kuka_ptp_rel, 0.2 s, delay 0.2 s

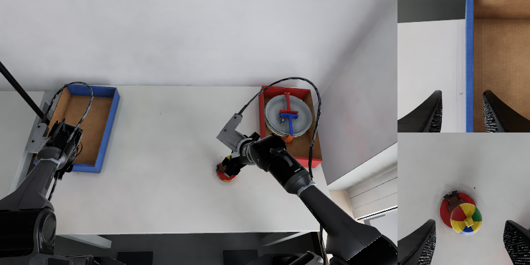R joints 27 87 -66 1 53 -26, 300 -126 156, 29 18 -94, 78 -61 13, 65. L joints 3 91 -60 26 59 -97, 296 393 99, 3 40 -92, 100 -4 2, 40. Camera -3 1 850, 48 -3 -87, 1 -100 3

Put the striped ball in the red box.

R: PTP_REL {A1 -0.08, A2 -0.02, A3 0.07, A4 0.04, A5 -0.08, A6 -0.10}
L: PTP_REL {A1 0.00, A2 0.00, A3 0.00, A4 0.10, A5 0.03, A6 0.00}
L: GRIP(40.0)
